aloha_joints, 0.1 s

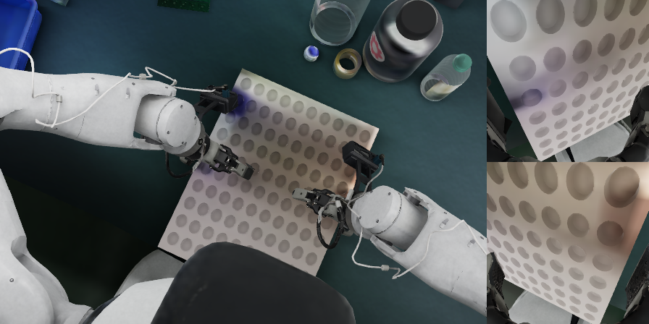R joints 13 -51 -41 -107 62 26 17, 329 -77 72, 0 43 -90, -1 -90 -43, 120. L joints -8 -43 38 -106 -51 19 -23, 329 127 73, 0 -44 -90, -1 -90 44, 120. Camera 181 18 1255, 14 6 -99, 41 -91 0
[-0.133, -0.754, 0.662, -1.848, -0.883, 0.339, -0.405, 1.00, 0.225, -0.887, -0.717, -1.867, 1.080, 0.461, 0.303, 1.00]

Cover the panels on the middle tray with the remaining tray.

[-0.164, -0.734, 0.658, -1.877, -0.889, 0.360, -0.419, 1.00, 0.257, -0.874, -0.709, -1.895, 1.094, 0.485, 0.313, 1.00]
